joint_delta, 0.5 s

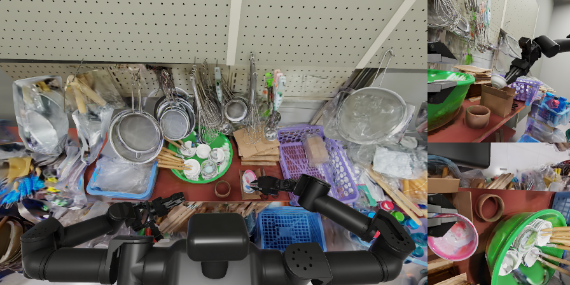R joints -75 -86 95 -133 -35 18 30, 346 -187 153, 23 62 -75, 97 -8 24, 6. L joints -14 92 -65 -128 -39 -13 38, 270 155 188, 48 -88 -3, -16 -5 -99, 27. Camera 7 10 1172, 49 0 -87, 2 -100 1

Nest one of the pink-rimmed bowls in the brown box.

R542538538575537443469494 L500500500500500500500499
